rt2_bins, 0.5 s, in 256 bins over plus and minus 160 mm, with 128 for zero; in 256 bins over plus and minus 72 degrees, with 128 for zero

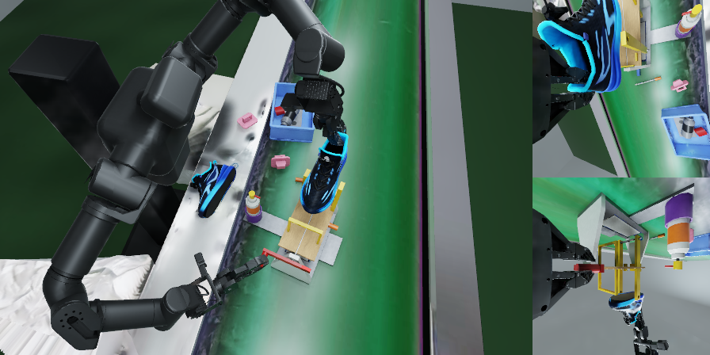R 354 -215 171, 72 69 0, -1 0 100, 20. L 512 131 416, 40 20 -90, 19 94 29, 18. Camera 441 -513 1197, -13 50 -86, 97 24 -1

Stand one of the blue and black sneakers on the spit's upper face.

0 128 128 128 128 128 128 255 130 134 91 128 127 129 255
